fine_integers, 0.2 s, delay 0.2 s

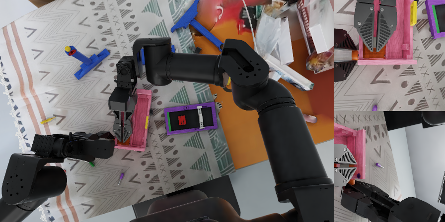R 226 110 54, -78 36 -50, 42 91 1, 6. L 224 166 34, -11 -23 -97, -91 41 1, 18. Camera 271 -55 808, -1 -1 -100, -31 -95 1
22620,11032,5385,-4470,-20627,-2647,561,22417,16593,3429,15783,-24446,1983,1847

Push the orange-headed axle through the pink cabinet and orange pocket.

22649,11062,5369,-4489,-20645,-2640,0,22317,16365,3432,15758,-24404,1900,0
